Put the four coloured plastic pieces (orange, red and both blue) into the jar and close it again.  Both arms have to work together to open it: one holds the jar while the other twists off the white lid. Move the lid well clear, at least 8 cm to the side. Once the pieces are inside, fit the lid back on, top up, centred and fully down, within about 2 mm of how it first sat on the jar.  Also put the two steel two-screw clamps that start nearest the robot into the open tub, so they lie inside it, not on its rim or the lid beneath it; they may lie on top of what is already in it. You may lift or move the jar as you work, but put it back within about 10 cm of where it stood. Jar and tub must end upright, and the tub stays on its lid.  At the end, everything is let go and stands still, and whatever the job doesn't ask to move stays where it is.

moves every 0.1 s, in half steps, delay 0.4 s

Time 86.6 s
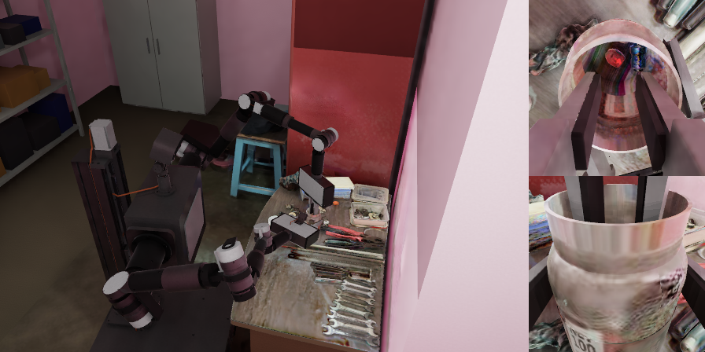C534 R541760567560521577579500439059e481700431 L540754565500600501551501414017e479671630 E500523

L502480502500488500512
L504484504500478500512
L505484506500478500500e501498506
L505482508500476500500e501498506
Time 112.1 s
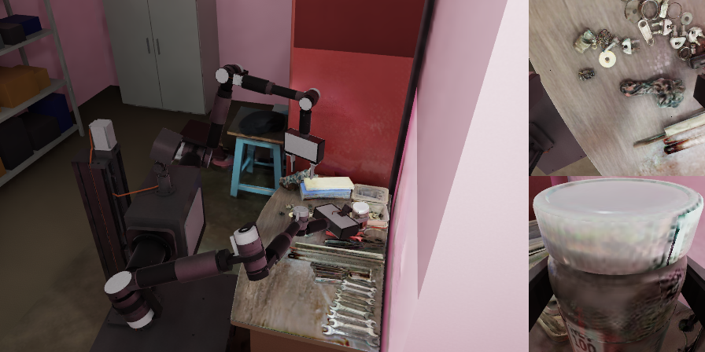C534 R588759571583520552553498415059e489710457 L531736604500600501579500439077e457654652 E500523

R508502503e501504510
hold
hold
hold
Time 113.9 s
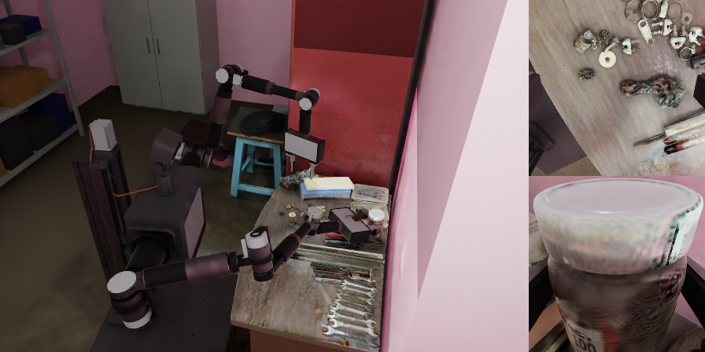C534 R602770573589521540541499409062e493725469 L531736604500600501579500439077e457654652 E500523

hold
R489496495
R479492490
R477490488
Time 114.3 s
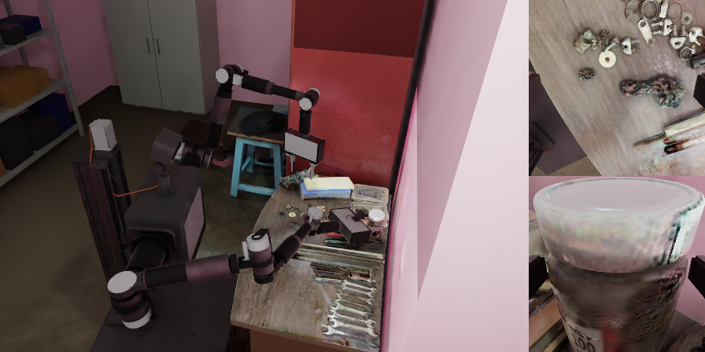C534 R602770573589521540541499409076e494726468 L531736604500600501579500439077e457654652 E500523

R479490488
R479486490e501502474
R479484490e501504474
R481484490
R479484490
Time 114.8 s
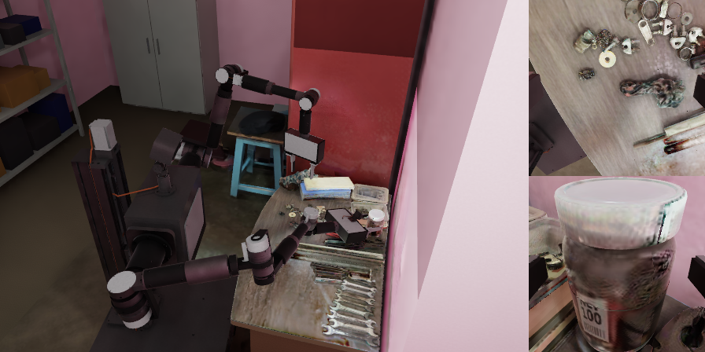C534 R598769572589522540541499409076e494725465 L531736604500600501579500439077e457654652 E500523

R481482490
R481482490
R485486492
R487486493
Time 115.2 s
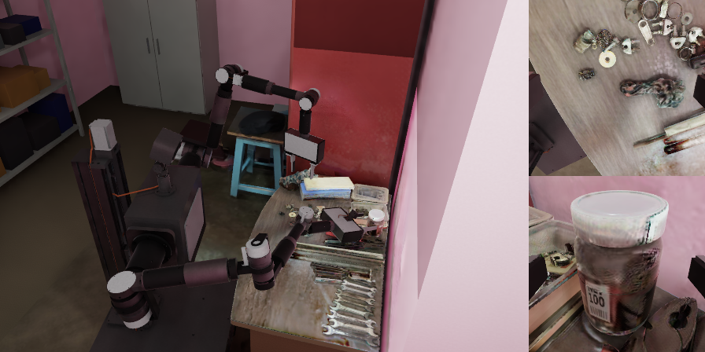C534 R594766570589522540541499409076e494724461 L531736604500600501579500439077e457654652 E500523

R485480492
R483476492
R485478494e498494484
R492488497e501502488
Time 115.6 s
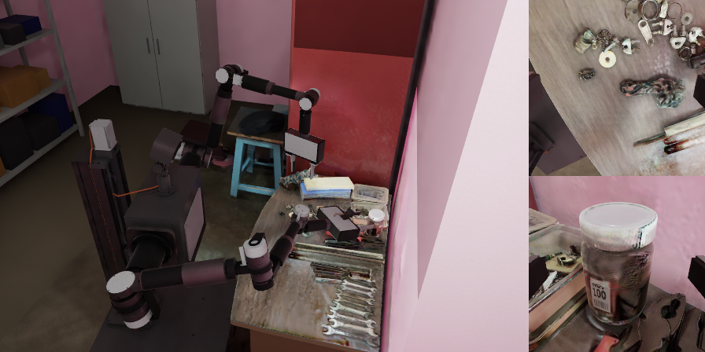C534 R590763568589522540541499409076e493720457 L531736604500600501579500439077e457654652 E500523

R498496498
hold
hold
hold
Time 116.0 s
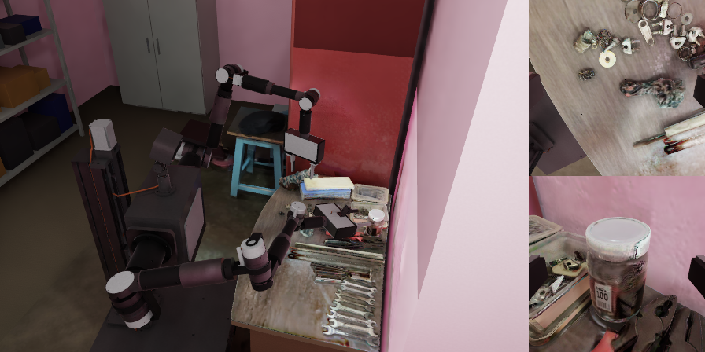C534 R587759566589521540541499409076e492718455 L531736604500600501579500439077e457654652 E500523

hold
hold
hold
hold
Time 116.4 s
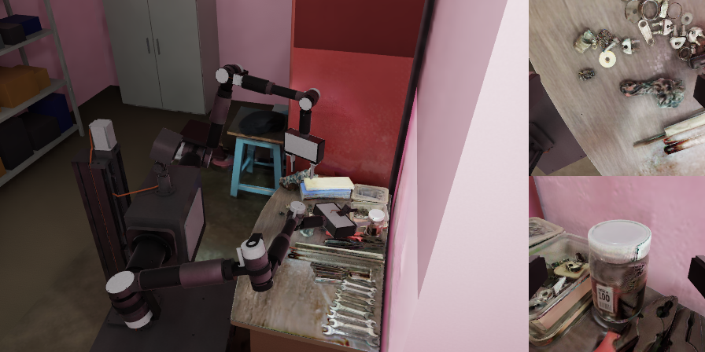C534 R586758567589521540541500409076e492718454 L531736604500600501579500439077e457654652 E500523

hold
hold
hold
hold
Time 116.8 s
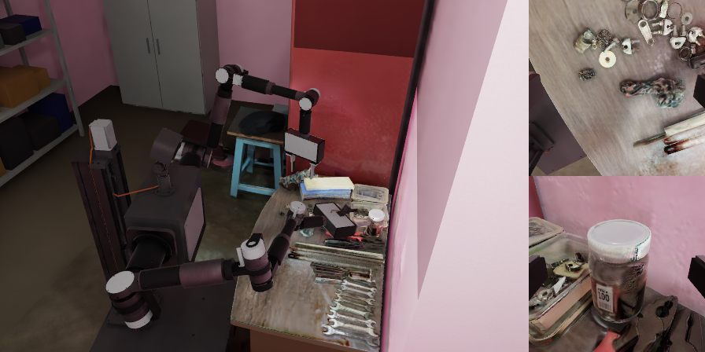C534 R586758566589521540541500409076e492718454 L531736604500600501579500439077e457654652 E500523

hold
hold
hold
hold
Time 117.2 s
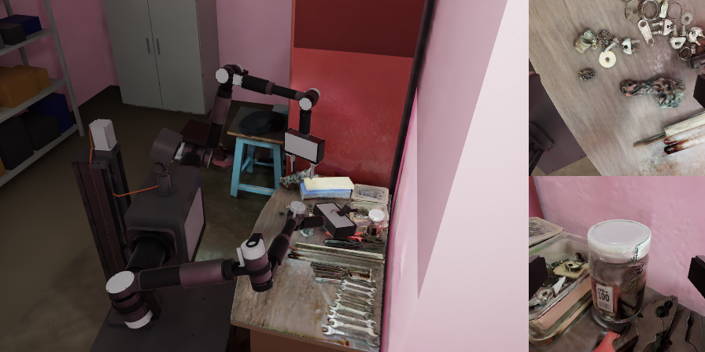C534 R586758566589521540541500409076e492718454 L531736604500600501579500439077e457654652 E500523

done
